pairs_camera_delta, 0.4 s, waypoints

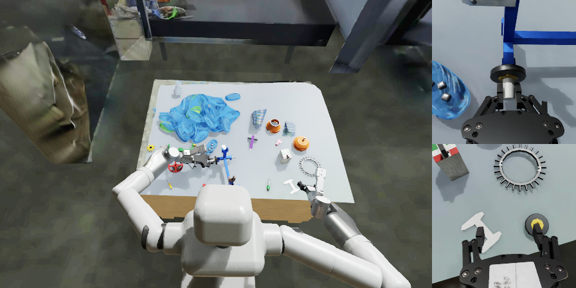R 482 215 1194, 18 -21 96, 97 22 -13, 68. L -28 101 1351, 84 14 53, 18 84 -51, 16. Camera 1243, 1 -51 -86

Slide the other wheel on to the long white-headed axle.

R: position x=+45 y=+25 z=-1 rotation rx=+0.6 ry=+0.5 rz=+0.5 grip=+1 | L: grip=-16
